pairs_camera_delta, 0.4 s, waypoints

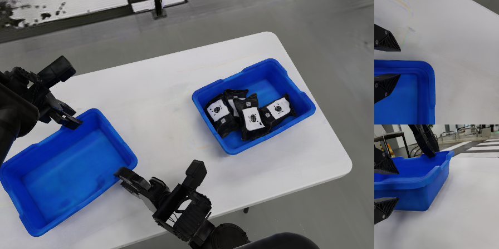R -172 142 771, -75 -23 62, 29 73 61, 38. L -332 -17 851, 22 25 94, 63 70 -34, 37. Camera 826, 0 -46 -89

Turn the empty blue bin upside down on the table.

R: position x=-4 y=-1 z=+0 rotation rx=+0.2 ry=-0.3 rz=-0.1 grip=-32 | L: position x=+3 y=+2 z=+4 rotation rx=+0.0 ry=-0.1 rz=-0.1 grip=-30
